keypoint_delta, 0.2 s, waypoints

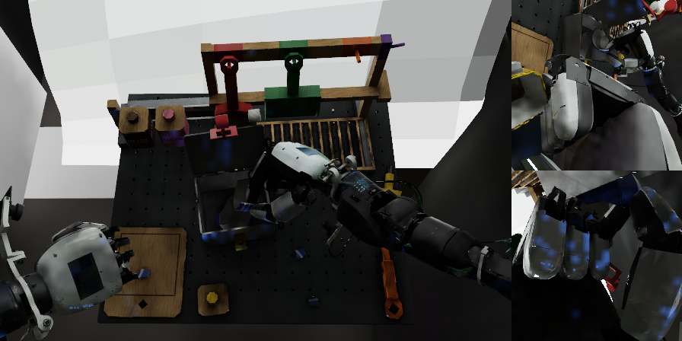R -20 760 296, -94 3 -34, 33 -10 -94, 3, tips 52 91 70, 52 64 74, 28 80 14, 41 79 -2, 54 79 -14. L -254 700 183, -1 100 0, 89 1 45, 46, tips 38 -110 75, 38 -37 78, 23 -73 15, 37 -72 0, 53 -72 -12. Camera 851, -2 90 43, 100 2 0

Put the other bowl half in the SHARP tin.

R500509500501499495498500504t500501500i500500500 L500500500458499479541500521t500500500i500500500
